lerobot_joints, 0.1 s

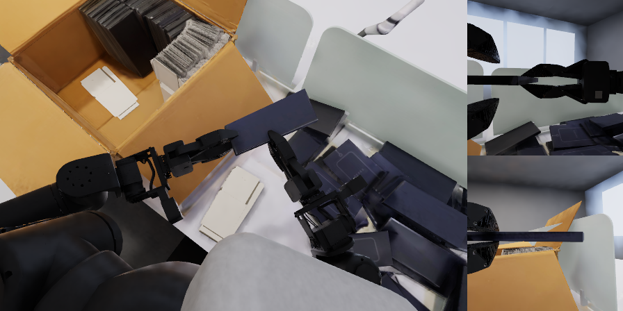R joints -6 -19 34 -108 -113 25 -8, 399 147 291, 44 90 0, -5 2 -100, 12. L joints 60 43 19 -136 -56 -9 15, 339 213 295, 85 -52 -6, -5 3 -100, 51. Camera 132 63 900, 27 20 -94, 59 -81 0
{"right_j1.pos": -5.7, "right_j2.pos": -18.7, "right_j3.pos": 33.8, "right_j4.pos": -107.9, "right_j5.pos": -113.0, "right_j6.pos": 25.4, "right_j7.pos": -8.3, "right_grip.pos": 13, "left_j1.pos": 60.3, "left_j2.pos": 43.3, "left_j3.pos": 18.7, "left_j4.pos": -135.9, "left_j5.pos": -56.2, "left_j6.pos": -8.9, "left_j7.pos": 15.1, "left_grip.pos": 55}

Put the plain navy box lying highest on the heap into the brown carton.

{"right_j1.pos": -5.9, "right_j2.pos": -18.9, "right_j3.pos": 34.0, "right_j4.pos": -107.9, "right_j5.pos": -113.0, "right_j6.pos": 25.3, "right_j7.pos": -8.3, "right_grip.pos": 8, "left_j1.pos": 58.3, "left_j2.pos": 43.8, "left_j3.pos": 17.3, "left_j4.pos": -135.5, "left_j5.pos": -56.0, "left_j6.pos": -8.3, "left_j7.pos": 14.2, "left_grip.pos": 55}
